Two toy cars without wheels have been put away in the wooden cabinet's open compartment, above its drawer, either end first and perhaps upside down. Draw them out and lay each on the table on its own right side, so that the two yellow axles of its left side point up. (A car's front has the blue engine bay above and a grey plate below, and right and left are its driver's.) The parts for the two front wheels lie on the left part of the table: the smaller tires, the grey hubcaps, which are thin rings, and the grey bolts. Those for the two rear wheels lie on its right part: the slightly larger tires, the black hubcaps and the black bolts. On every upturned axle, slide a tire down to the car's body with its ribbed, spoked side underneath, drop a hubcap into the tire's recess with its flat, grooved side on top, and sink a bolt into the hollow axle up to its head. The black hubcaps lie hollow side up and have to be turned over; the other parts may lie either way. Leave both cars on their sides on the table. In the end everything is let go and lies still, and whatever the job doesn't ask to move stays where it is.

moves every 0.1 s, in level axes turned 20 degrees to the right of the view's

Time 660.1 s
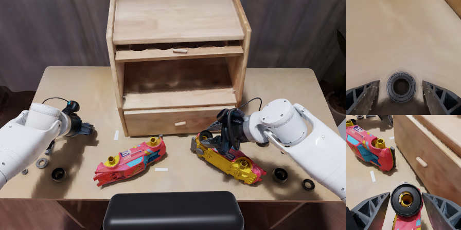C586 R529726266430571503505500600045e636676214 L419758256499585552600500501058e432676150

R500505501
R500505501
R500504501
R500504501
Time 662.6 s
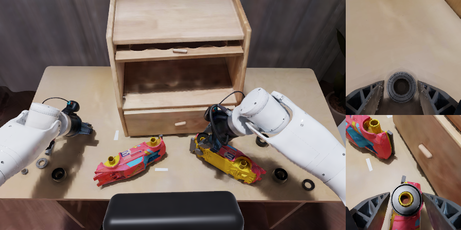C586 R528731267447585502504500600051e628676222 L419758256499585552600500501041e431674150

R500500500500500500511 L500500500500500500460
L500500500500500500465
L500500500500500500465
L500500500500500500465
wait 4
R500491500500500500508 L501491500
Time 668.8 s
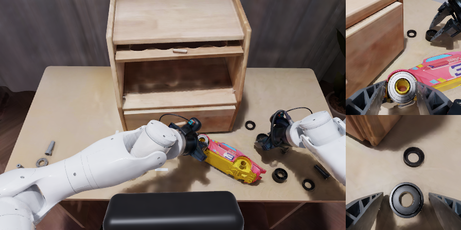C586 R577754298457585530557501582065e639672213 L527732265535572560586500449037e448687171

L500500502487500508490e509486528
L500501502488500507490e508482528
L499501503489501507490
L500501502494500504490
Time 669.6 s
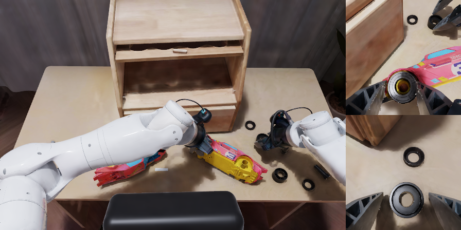C586 R577754298457585530557501582065e639672213 L528731266528584547586500449037e452679183

L498501499
hold
hold
hold
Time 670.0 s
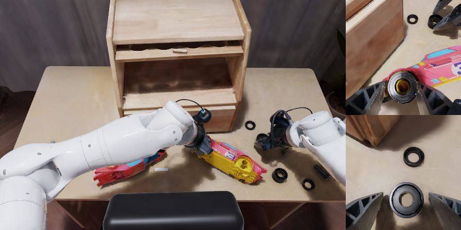C586 R577754298457585530557501582065e639672213 L528732266528584547586500449037e452679183

hold
hold
hold
hold
R500500500500500500460 L500501500500500500514
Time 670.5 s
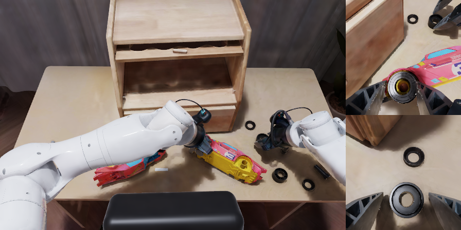C586 R577754298457585530557501582058e639672213 L528732266528584547586500449037e452679183

R500500500500500500460 L500501500500500500513
R500500500500500500460 L500501500500500500511
R500500500500500500460
R500500500500500500460
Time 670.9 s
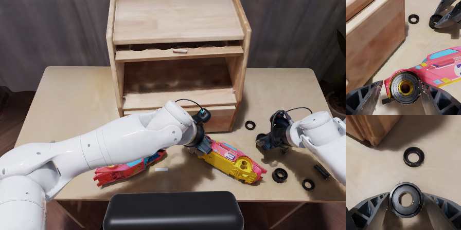C586 R577754298457585530557501582047e639672213 L527732266527584547586501449048e452679183

R500500500500500500460
hold
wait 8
R500491500 L501491499499500500513
R500482499 L501482499499500500513
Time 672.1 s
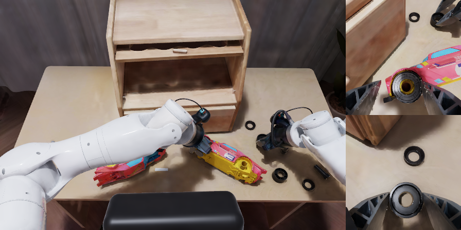C586 R577754298457585529557501582047e640672213 L527732265527585546586500449053e452679183

R499467491502498501490 L491477497501499499507e486481500
R498457483503496503490 L479476494502498499500e476475493
R499453473503494504490 L460484488501496501500
R498452467503493504490 L455489483500495500500
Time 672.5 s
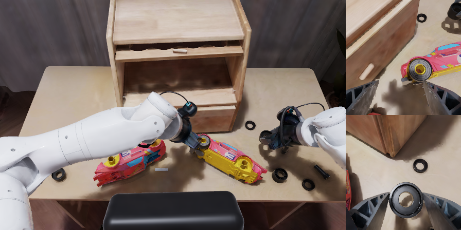C586 R577736290451582529552501585047e648657207 L515724261524585547589500454060e442671177

R498454462503492504490 L448492482501494500500
R498456459503492504490 L447494481501494500500e468476461
R500467454503492504490 L446495481501493500500e471472460
R500477449502492504490 L445495480500493500500
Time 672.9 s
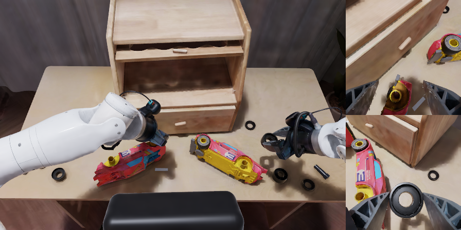C586 R576719273442577527543500591047e652630199 L492723253520585549593500463060e430663161

R501493445501493503490 L445496480500493500500
R499502447502493504490 L444495482501493500500
R499511456501494504490 L445495481501494500500
R500515468500496503490e496490500 L445495481501493500500
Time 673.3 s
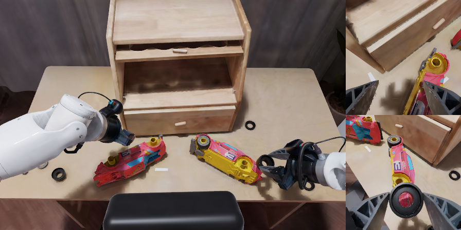C586 R576719256435573524534500594047e651617193 L471722245515585550596500471060e424657144

R500515484500498502490e498500505 L445495481501493500500
R501515493 L445496481500493500500
R500508499 L447501479500493501500
R500503501 L450506476501493501500
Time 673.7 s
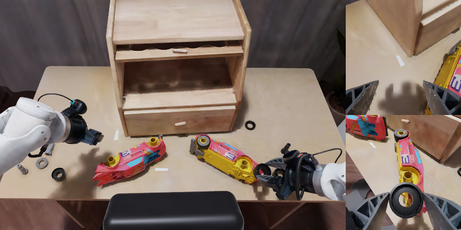C586 R576725251434572522532501595047e650618195 L448721237510585552598500481060e423650129

L460517468500493500500
L466525464499492500500
L473531460499493500500
L475534458500493500500
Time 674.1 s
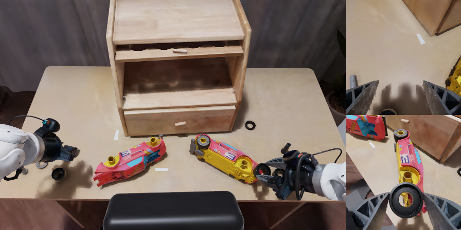C586 R576725252434571522533501595047e651618195 L432733220504585553600500493060e426644115

L479531462499494500500
L481527467499495500500
L486518478500497500500
L490513483500498500500
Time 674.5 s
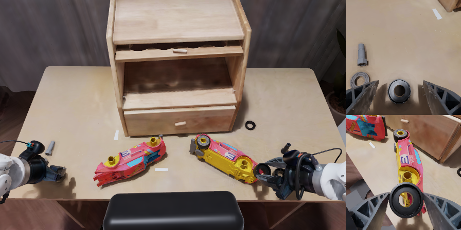C586 R576725252434571523533500595047e651618195 L425743208500585552600500500060e428641110

L496505494
L499502499
L501498503
L501498503
L501498503
L501498503
L501498503
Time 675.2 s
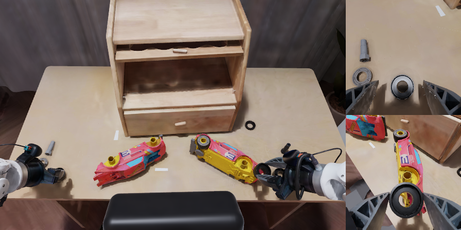C586 R576725252434571523533500595047e651618195 L424744207500585552600500500060e428641110

L501499502
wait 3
R499500500 L501503500
R497500501 L501506500
R496500502 L500508499
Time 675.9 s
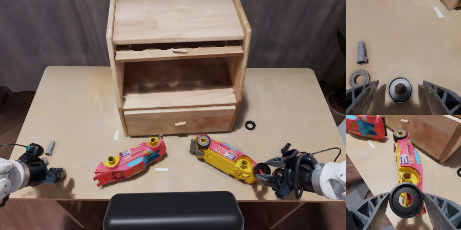C586 R575725252434571523533500595047e651618195 L424745208500585553600500500060e428641111

R496500502 L498509498
R497500501 L498506498
R498500501 L499507498
R497500501 L499508499
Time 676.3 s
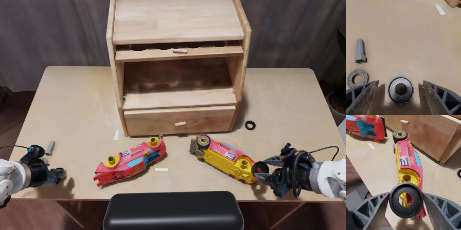C586 R574725253434571523533500595047e651619196 L424747208500585553600500500060e427642112

R497500501 L499509498
R498500501 L498509498
R498500501 L499509498
R497500501 L499509498
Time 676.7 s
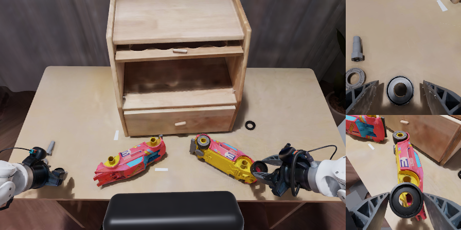C586 R573725253434571523532500595047e651620196 L424750208500585553600500500060e427644113

R498500501 L499508498
R497500501 L499508498
R496500501 L499508499
R496500502 L499509498
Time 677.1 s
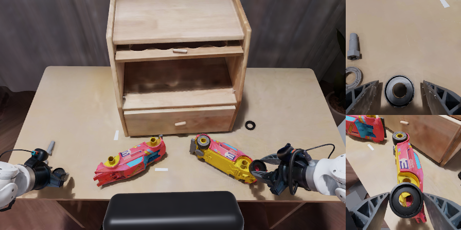C586 R572725253434572523532500595047e651621197 L424753208500585553600500500060e426645114

R496500502 L498509498
R497500501 L498506498
R496500502 L499505498
R494500502 L499506498
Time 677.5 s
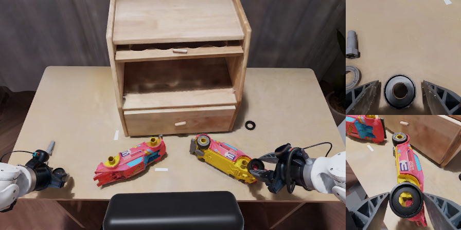C586 R570725254434572523532500595047e652623197 L424755208500585553600500500060e426646115

R495500502 L499505498
R495500502 L499503498
R494501503500499500490 L499502498
R495500503 L499502498
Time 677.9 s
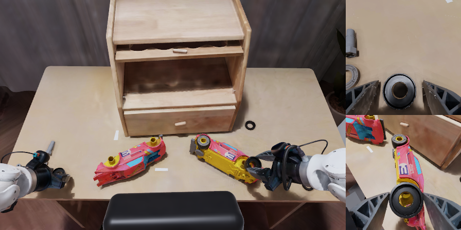C586 R568725255434572522532500595047e652625198 L424755208500585553600500500060e426646116

R495500502 L499501498
R494500502 L499501498
R494500502 L499501498
R494500503
